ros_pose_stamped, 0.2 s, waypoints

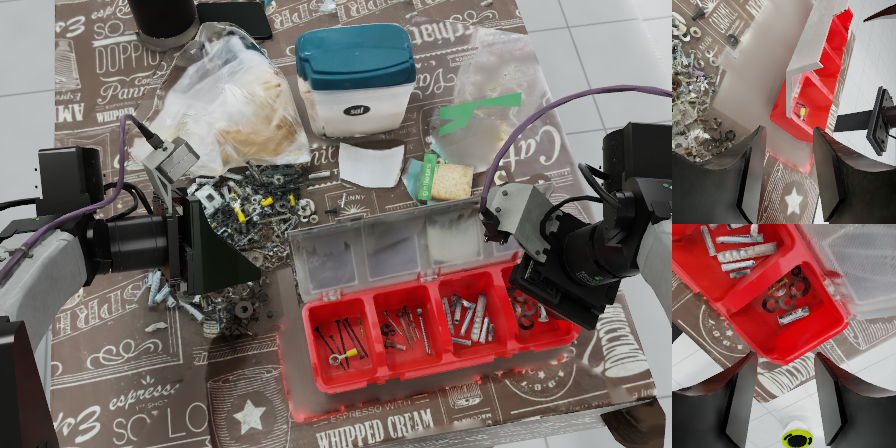R 306 -228 94, 19 32 -93, 91 -41 4, 47. L 329 123 114, 28 -90 -34, -60 -44 67, 38. Camera -1 -1 868, 45 3 -89, 1 -100 -2
right_pose: {position: {x: 0.3062, y: -0.2282, z: 0.0941}, orientation: {x: -0.821, y: -0.538, z: -0.171, w: 0.085}}
right_gripper: {position: 0.0469}
left_pose: {position: {x: 0.3293, y: 0.1231, z: 0.1140}, orientation: {x: 0.795, y: -0.193, z: 0.294, w: 0.494}}
left_gripper: {position: 0.0378}

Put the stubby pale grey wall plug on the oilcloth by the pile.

right_pose: {position: {x: 0.3087, y: -0.2267, z: 0.0954}, orientation: {x: -0.786, y: -0.600, z: -0.136, w: 0.060}}
right_gripper: {position: 0.0477}
left_pose: {position: {x: 0.3259, y: 0.1543, z: 0.1585}, orientation: {x: 0.820, y: -0.185, z: 0.326, w: 0.432}}
left_gripper: {position: 0.0383}
